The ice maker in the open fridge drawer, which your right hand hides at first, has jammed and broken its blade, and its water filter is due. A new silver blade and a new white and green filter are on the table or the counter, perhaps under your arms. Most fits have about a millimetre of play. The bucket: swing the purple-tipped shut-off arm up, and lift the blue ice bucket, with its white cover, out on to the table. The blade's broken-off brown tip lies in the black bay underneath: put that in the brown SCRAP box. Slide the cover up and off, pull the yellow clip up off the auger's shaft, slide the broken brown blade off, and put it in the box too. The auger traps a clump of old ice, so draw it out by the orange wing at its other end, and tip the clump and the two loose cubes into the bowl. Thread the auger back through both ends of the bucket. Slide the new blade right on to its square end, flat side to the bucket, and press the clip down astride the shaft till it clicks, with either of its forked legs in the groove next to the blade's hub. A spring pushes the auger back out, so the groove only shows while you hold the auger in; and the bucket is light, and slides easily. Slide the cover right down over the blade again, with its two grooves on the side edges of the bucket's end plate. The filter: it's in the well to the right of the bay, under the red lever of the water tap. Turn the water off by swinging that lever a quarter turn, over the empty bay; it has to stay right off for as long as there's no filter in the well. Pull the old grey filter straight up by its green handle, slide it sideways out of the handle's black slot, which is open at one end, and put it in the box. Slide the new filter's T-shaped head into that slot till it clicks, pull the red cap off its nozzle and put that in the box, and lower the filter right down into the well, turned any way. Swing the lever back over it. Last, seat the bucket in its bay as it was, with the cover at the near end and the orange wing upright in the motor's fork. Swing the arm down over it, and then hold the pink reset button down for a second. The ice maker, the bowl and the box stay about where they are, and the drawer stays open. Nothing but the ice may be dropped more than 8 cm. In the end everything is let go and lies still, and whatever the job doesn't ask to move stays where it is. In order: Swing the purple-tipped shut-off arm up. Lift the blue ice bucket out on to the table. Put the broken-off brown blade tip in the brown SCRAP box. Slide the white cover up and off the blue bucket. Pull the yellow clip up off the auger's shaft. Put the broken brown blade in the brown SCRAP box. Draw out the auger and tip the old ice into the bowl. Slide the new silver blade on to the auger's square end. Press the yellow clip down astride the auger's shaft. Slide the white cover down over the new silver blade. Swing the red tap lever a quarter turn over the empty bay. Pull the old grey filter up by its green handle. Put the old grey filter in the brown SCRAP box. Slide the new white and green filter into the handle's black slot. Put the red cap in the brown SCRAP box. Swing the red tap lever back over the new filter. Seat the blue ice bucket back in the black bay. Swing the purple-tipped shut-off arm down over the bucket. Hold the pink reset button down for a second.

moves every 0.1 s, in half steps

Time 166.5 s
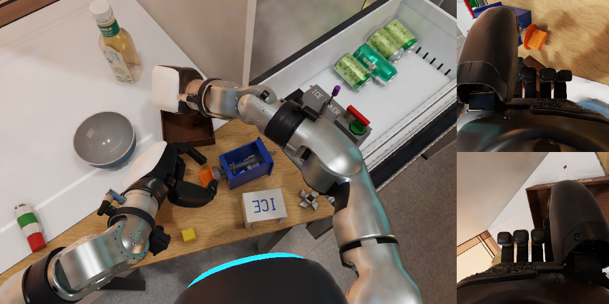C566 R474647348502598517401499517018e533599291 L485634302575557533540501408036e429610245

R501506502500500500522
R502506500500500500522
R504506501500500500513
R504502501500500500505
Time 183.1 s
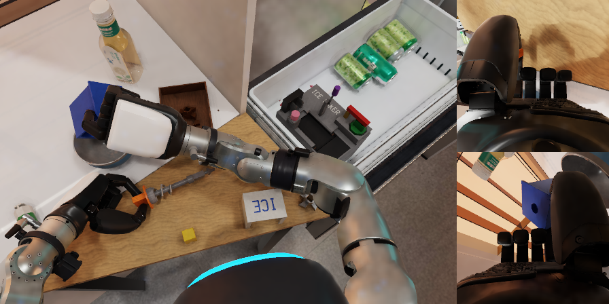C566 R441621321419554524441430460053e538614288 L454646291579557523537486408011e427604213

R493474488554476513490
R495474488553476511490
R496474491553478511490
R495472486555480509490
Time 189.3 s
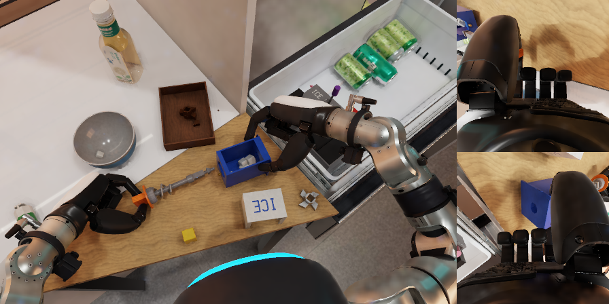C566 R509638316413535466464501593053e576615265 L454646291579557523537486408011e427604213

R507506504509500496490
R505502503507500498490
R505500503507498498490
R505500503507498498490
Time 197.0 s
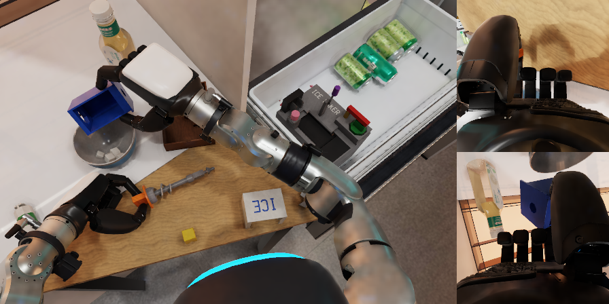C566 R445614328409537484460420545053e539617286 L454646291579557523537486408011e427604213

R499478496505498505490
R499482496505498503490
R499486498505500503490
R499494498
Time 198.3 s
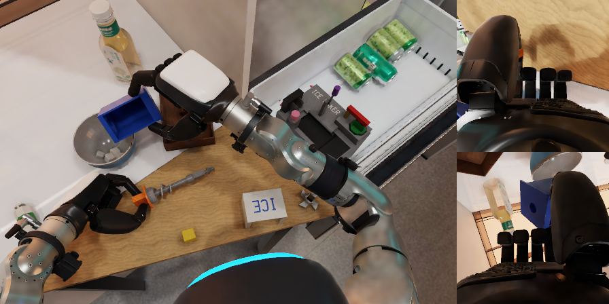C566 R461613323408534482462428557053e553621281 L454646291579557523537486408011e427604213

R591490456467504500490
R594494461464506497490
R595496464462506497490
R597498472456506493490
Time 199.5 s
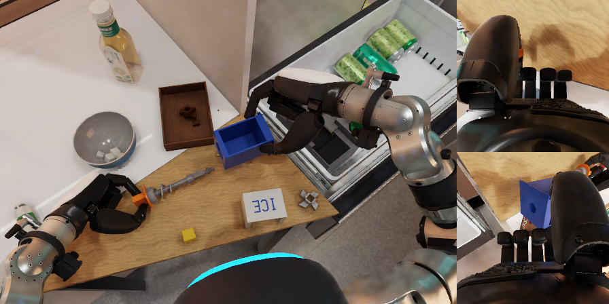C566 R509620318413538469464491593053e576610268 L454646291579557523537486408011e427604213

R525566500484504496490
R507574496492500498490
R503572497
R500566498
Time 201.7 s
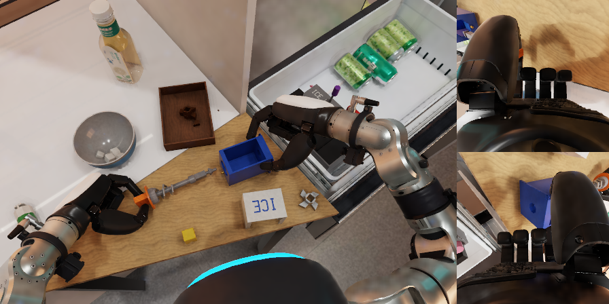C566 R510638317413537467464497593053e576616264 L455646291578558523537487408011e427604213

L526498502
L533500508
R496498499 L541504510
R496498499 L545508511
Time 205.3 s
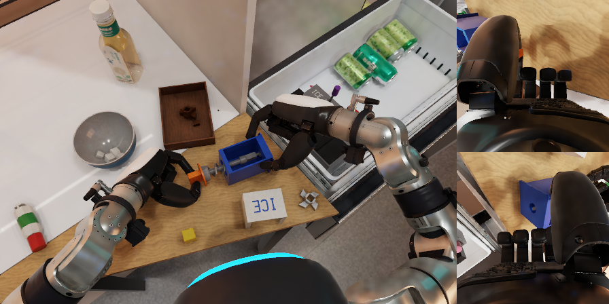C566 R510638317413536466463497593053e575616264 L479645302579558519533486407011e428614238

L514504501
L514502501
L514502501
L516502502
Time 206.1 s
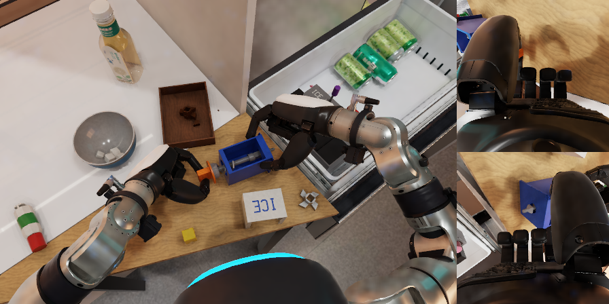C566 R510638317413536466463497593053e575616264 L484646304579558519533485407011e431616243

L514502503
L514502501
L514502501
L514502501
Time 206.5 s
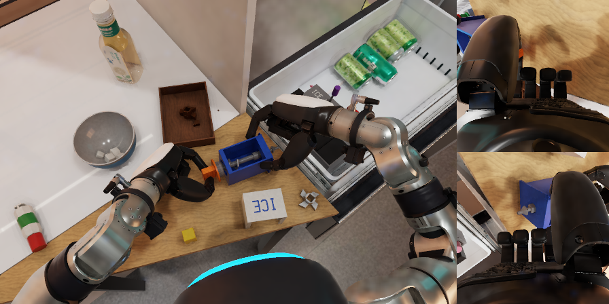C566 R510638317413536466463497593053e575616264 L486646304579558518533485407011e432617245

L516502504e503494513
L514502503e501492513
L509502498
L507502498
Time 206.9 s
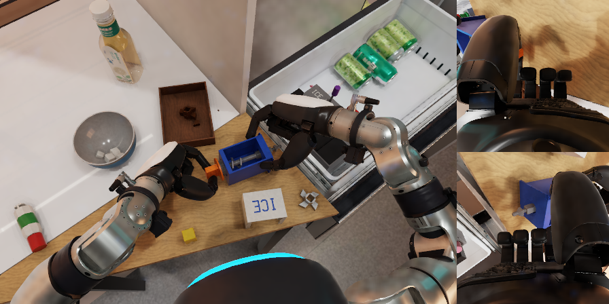C566 R510638317413536466463497593053e575616264 L487646305579559519533485407011e433617247

L504500499
L504500499
L504498499
L503498497
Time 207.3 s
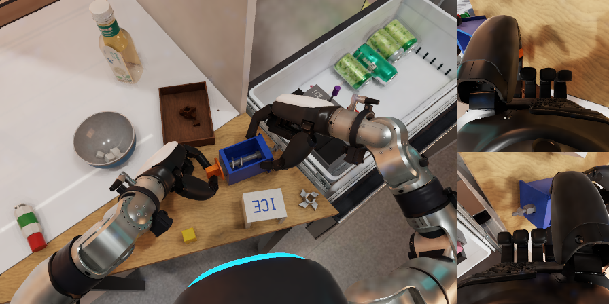C566 R510638317413536466463498593053e575616264 L488646305579558518533485407011e433617247

L502500499
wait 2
L499500498
L497500497
L497500497500500498528
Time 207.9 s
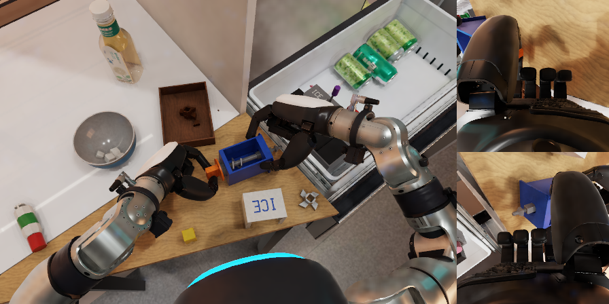C566 R510638317413536466463498593053e575616264 L487646305579558518533485407012e433616247

L499500498500500498528
L498498500500500500517
L497496503502498500505
L495498503
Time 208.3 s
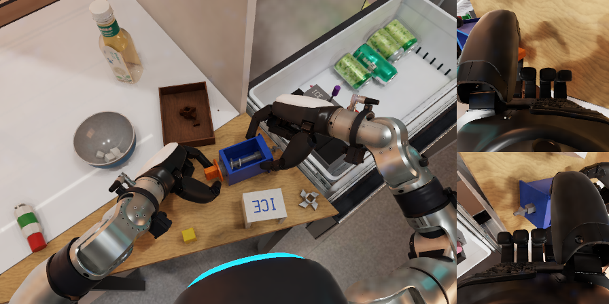C566 R510638317413536466463498593053e575616264 L488646305580558518532485407027e432616246

hold
hold
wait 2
L486490497
L477476494
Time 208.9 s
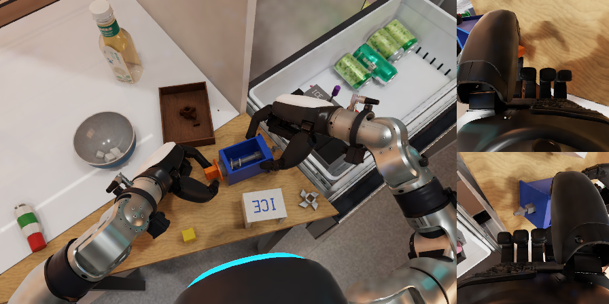C566 R510638317413536466463498593053e575616264 L487645305579558519533485407027e432616246

L471468491
L476464490
R500506500500504498490 L487474495
R498510500500506498490 L498484500
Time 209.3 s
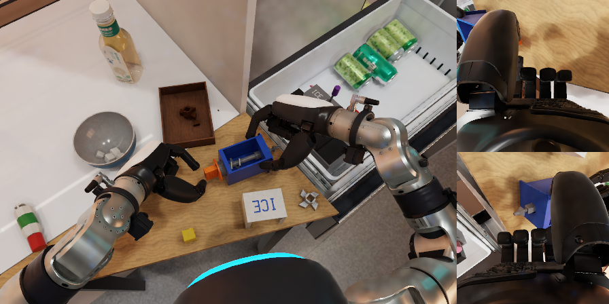C566 R510638317413536467463497593053e575616264 L481641304578559519534485407027e429611242

R498514500501508496490 L506492499
R500516502501510496490 L504494499
R501514502501508496490 L504496501
R502510500 L504496501
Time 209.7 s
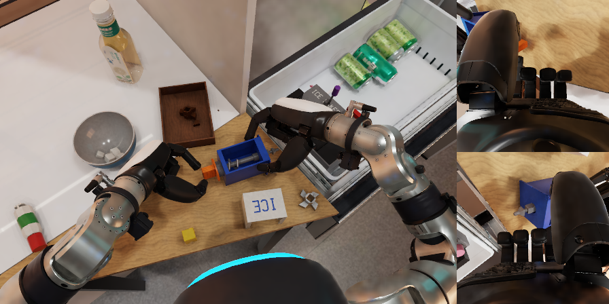C566 R509639317411536471468497595053e576617263 L481640303579558519533485407027e429611242

R504506501501502496529 Le498490500
R504506501500502498529 Le496490499
R504506501500502498517
R506508501499502498506
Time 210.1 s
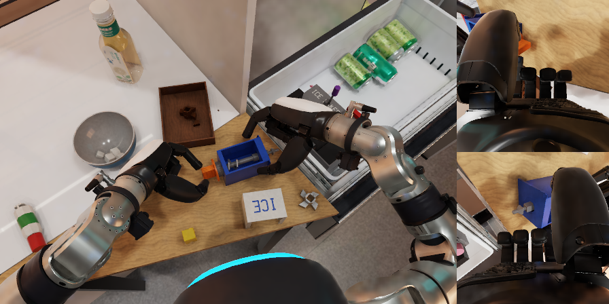C566 R509639317411536472468496595068e576617263 L482640303580558518532485407028e428610242

R506508499499500496505
R504506499499500498505
R504506499499500498505
R502504500499500498505
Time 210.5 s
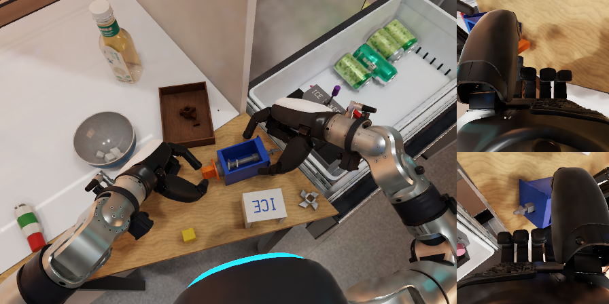C566 R509639317411537471468497595068e576617263 L482640303580558519533485407028e428610242

hold
hold
hold
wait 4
R502468500
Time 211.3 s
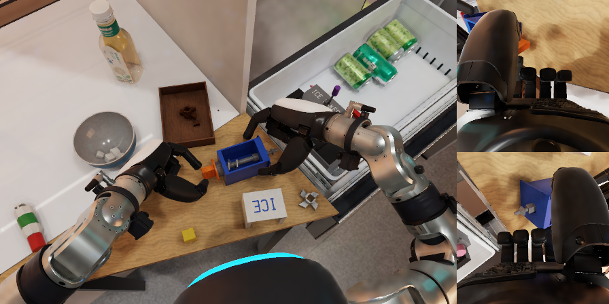C566 R509639317412538471468497595068e576616263 L482640303579558519533485407028e428610242

R504438501502502499500
R524430502519504482494
R539440501535504465494
R550470506549502450491
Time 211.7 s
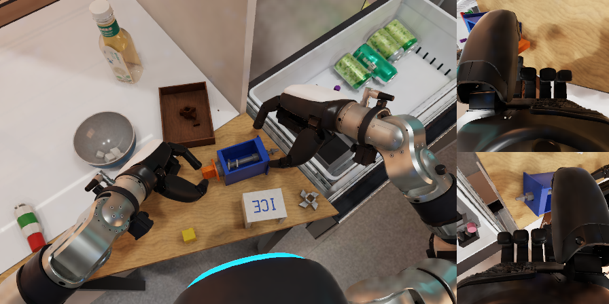C566 R514630317418553478468490594068e579609263 L482640303579558519533485407028e428610242

R552494513559504444493
R545522519566504442491
R538536522572502443494
R528536521577498447493
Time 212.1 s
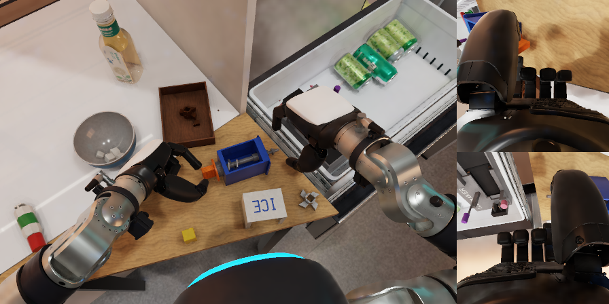C566 R522636319442582503462470587056e583604257 L482640303579558519533485407028e428610242

R524534518580494452500
R520512517585488457493
R519500515584484461495
R518486500584478461494
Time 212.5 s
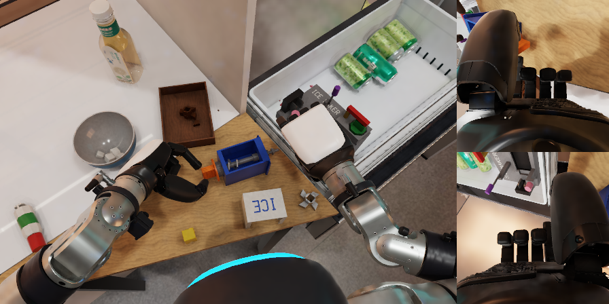C566 R527640322463584540446446565047e584604251 L482640303579558519533485407028e428610242

R519480488582474460500
R525478467578466459494
R523476456576460459495
R526486445568452457500
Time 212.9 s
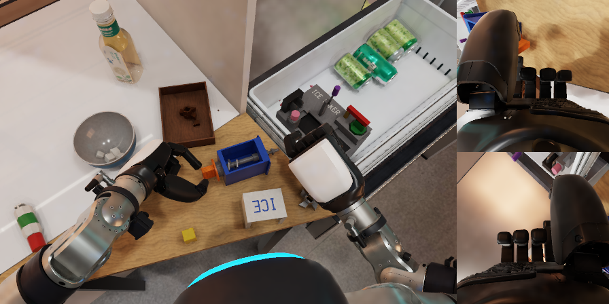C566 R533638317471567568423441526040e585604244 L482640303579558519533485407028e428610242

R528496437562448456500
R528516429549442450500
R528526429542440448500
R520538429532440446500
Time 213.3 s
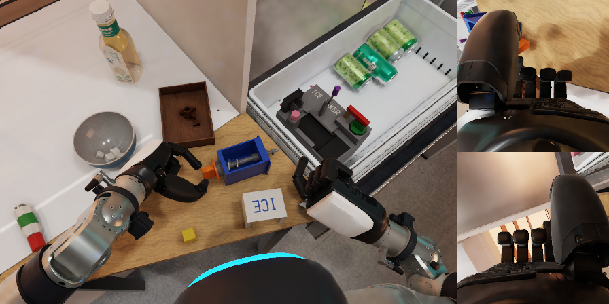C566 R536639306462553576409466479040e585601241 L482640303579558519533485407028e428610242

R520546429524442446500
R509550428517442447500
R501550428515442448500
R502538451508464467500
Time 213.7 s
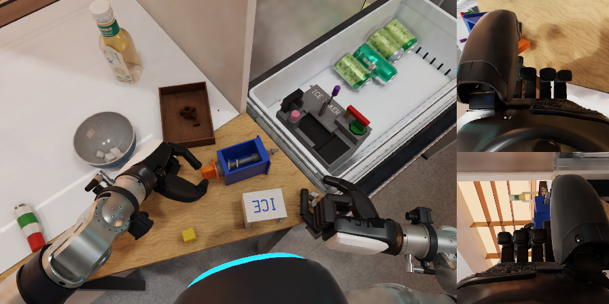C566 R537645295453556569417498445040e585600243 L482640303579558519533485407028e428610242

R505526472500484484500
R506516485495498495500
R505512489494502499500
R505512489494502499500
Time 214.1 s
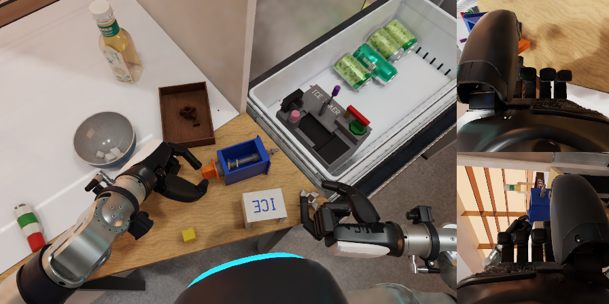C566 R537647293452557567420503441040e585599244 L482640303579558519533485407028e428610242

R507510489494504501500
R504510491494502501500
R503506495
hold
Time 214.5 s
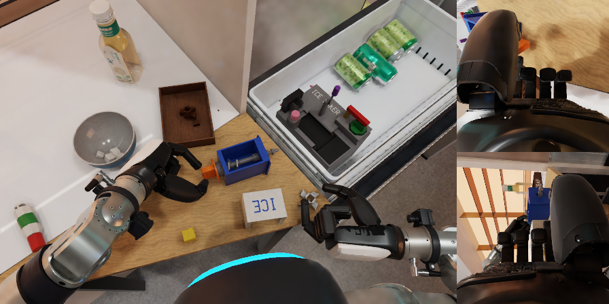C566 R537648292453558566419502441040e585599244 L482640303579558519533485407028e428610242

hold
hold
hold
hold
R497508505495492495500
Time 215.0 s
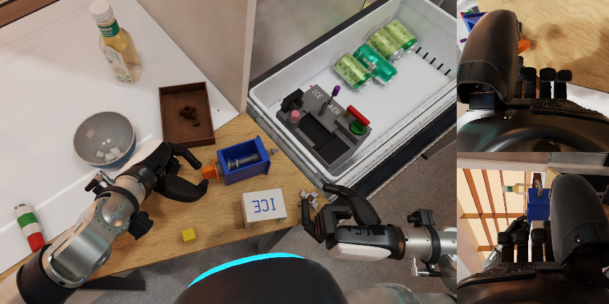C566 R537648292453559566419501441039e585599244 L482640303579558519533485407028e428610242

R492514508492484492500
R492522508490484491500
R497526505491490494500
R500528502495494495500
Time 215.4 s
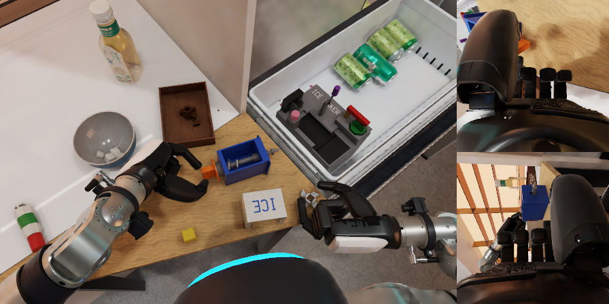C566 R536651294450563560423501436039e585601247 L482640303579558519533485407028e428610242

R500528498e497516514
R501518496e497508512
R503510497
hold
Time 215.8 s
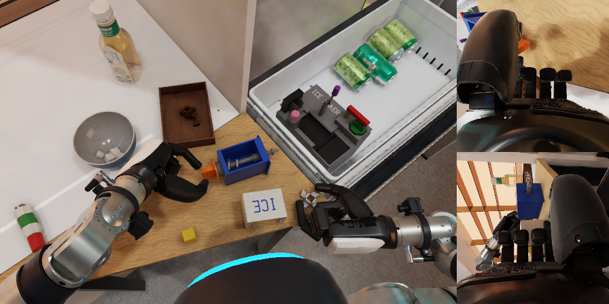C566 R536654293450564559425501434039e585603248 L482640303579558519533485407028e428610242

hold
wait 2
R500502500500500500494
R500502500500500500494
R500504500500500500494
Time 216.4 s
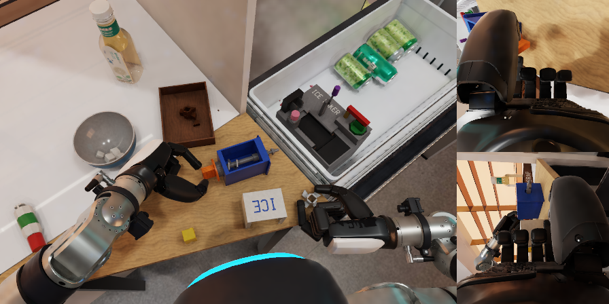C566 R536654294450563559425502434033e585603248 L482640303579558519533485407028e428610242

hold
R500504498498500500479
R500504498498500500481e500494508
R499504496496500499492e500494508
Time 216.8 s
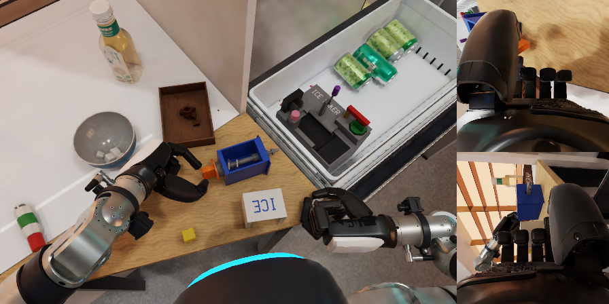C566 R536654294450563560424502435007e585603248 L482640303580558519533485407028e428610242

R501504494
R501502496
hold
hold
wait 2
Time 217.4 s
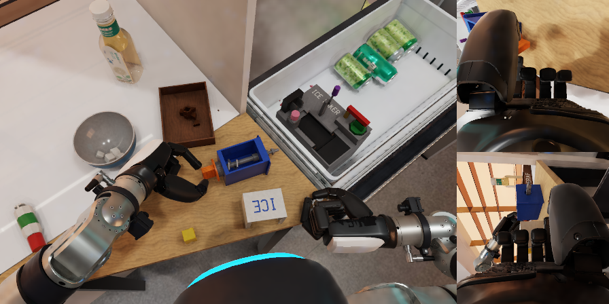C566 R536654294451564559424502435007e585602249 L482640303579558519533485407028e428610242

hold
R499496498
R499492496
R499482498500500500512
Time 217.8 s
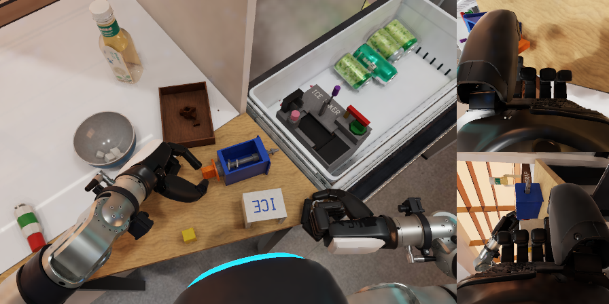C566 R536654293451565558425501434007e585601249 L482640303579558519533485407028e428610242

R500476502503500503512
R504476501509506504515
R508476502517510506513
R511478499523514506517
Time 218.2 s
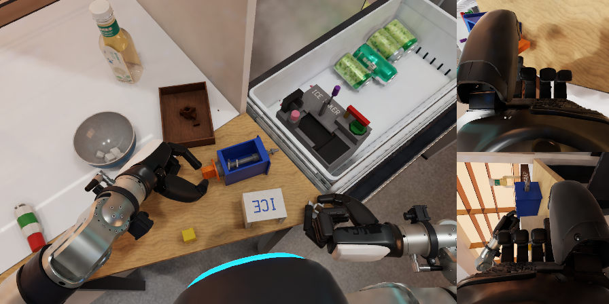C566 R538653290452565559422501437019e585599248 L482640303579558519533485407028e428610242

R511480499525514506513
R506484499519510505508e499508494
R501486504514504503500
R501488506508502502500
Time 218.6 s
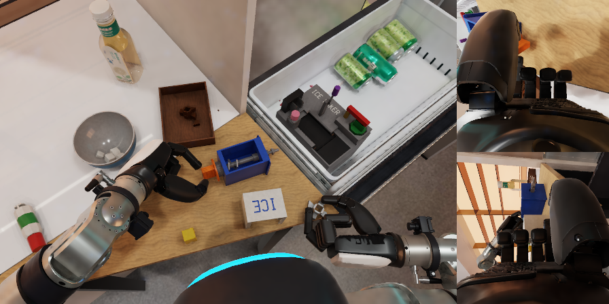C566 R539652289453560565420503440026e585601246 L482640303579558519533485407028e428610242

R502490509506504501500
R500490508508502502500
R498490508508502502500
R499492506
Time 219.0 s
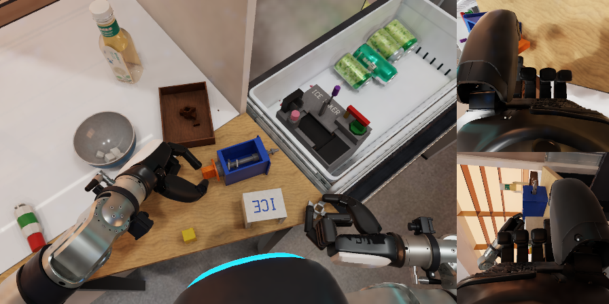C566 R539651290454558567419504442026e585601246 L482640303579558519533485407028e428610242

R500494502
hold
hold
hold
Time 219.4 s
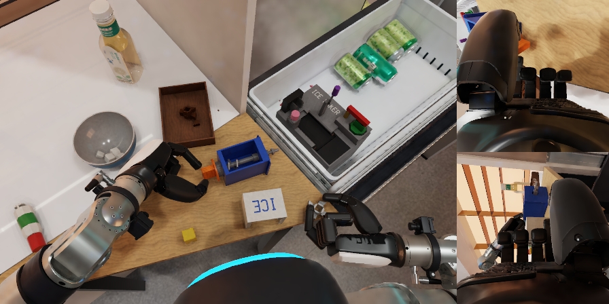C566 R539651290454557568419504442026e585600246 L482640303579558519533485407028e428610242

hold
R500500498497492495500
R501500496494486490500
R503500497493484488500
R505500497492486490500
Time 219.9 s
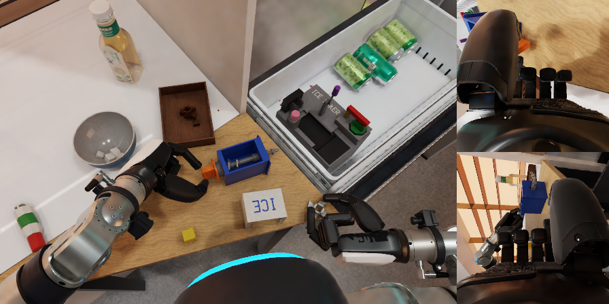C566 R539651289452562563424508435026e585598248 L482640303579558519533485407028e428610242

R505500497492484490500
R504500499490484489500
R504500501494492492500
R503500503
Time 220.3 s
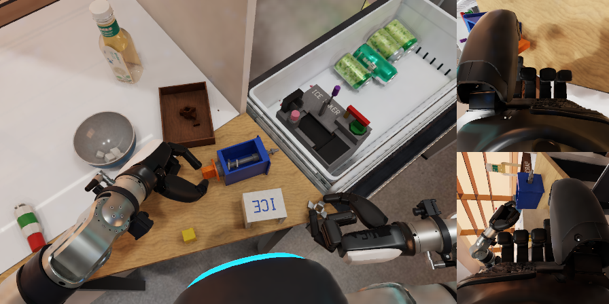C566 R540651288451567556431509428026e585595250 L482640303579558519533485407028e428610242

R501502502
R501506502
R501510502
R503514503
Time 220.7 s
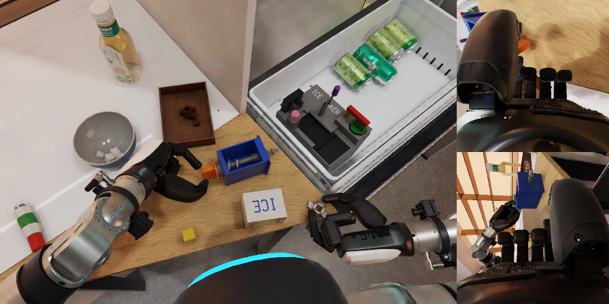C566 R539651288451566556431509429026e585596250 L482640303579558519533485407028e428610242

R504516501
R504516501
R504512501
R504508501
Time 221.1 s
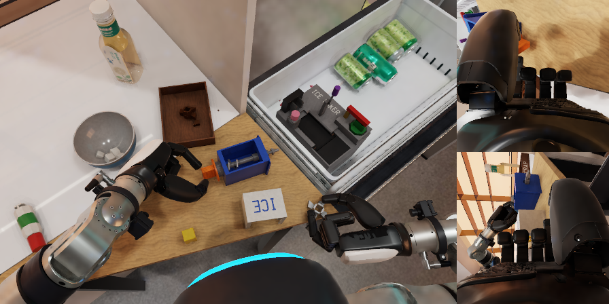C566 R540653288451566556430509429026e585597250 L482640303579558519533485407028e428610242

R504504501
hold
hold
hold
hold
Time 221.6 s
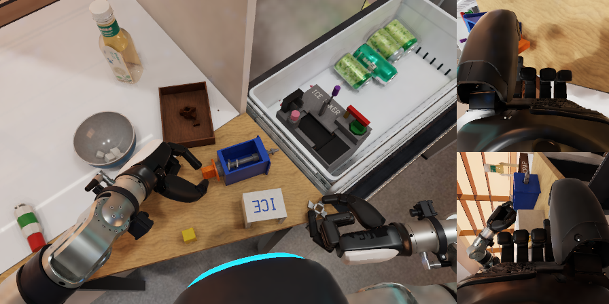C566 R540653288451567556430509429026e585597250 L482640303579558519533485407028e428610242

hold
hold
hold
R500500500500500500480
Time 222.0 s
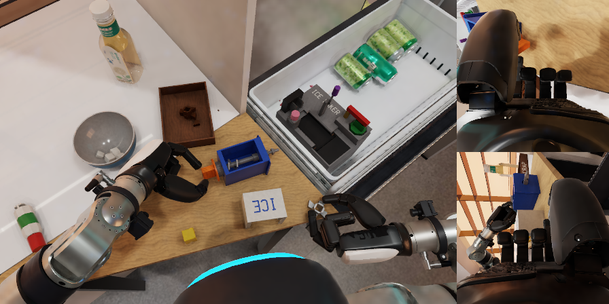C566 R540653288451567556430509429025e585597250 L482640303579558519533485407028e428610242

R500500500500500500480
R500500500500500500490
R500500500500500500495
R500500500500500500495
R500500500500500500495
R500500500500500500504
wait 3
R497490503503504503500
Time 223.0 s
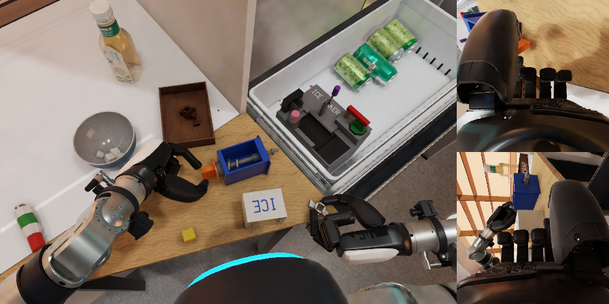C566 R540653288451567556430509429019e585597250 L482640303579558519533485407028e428610242

R496478509508508508500
R488458522513520515500
R485444537516532520500
R485452537505542530500
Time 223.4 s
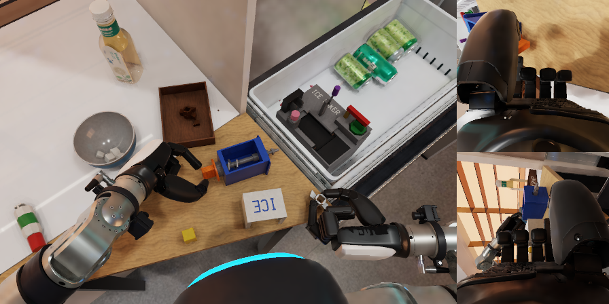C566 R539648293455560566420506441019e585596249 L482640303579558519533485407028e428610242

R488468532492544539500
R491482527482548547500
R497488530477552550500
R496490534474552549500
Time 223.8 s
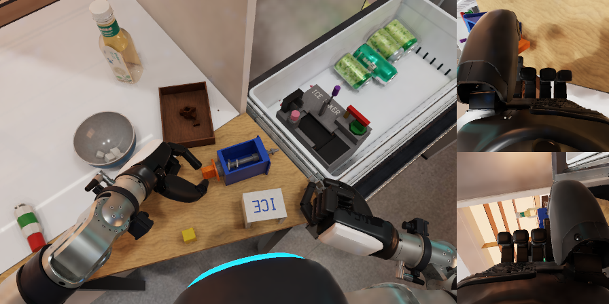C566 R538644299462556574408478468019e585600246 L482640303579558519533485407029e428610242

R494490540474550549500
R490492551470550546500
R486496558468550546500
R477500567463548540500
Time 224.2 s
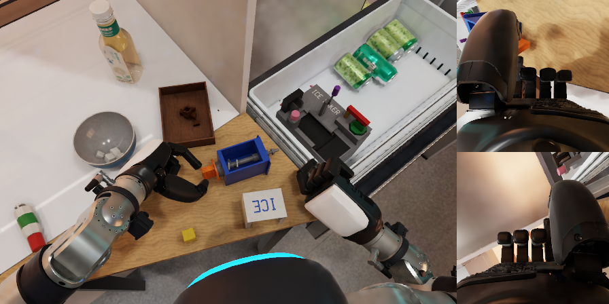C566 R539644310472561574413452507019e585604245 L482640303579558519533485407029e428610242

R471502569459544539500
R462498571455540534500
R462496569451538533500
R463490565445536530500
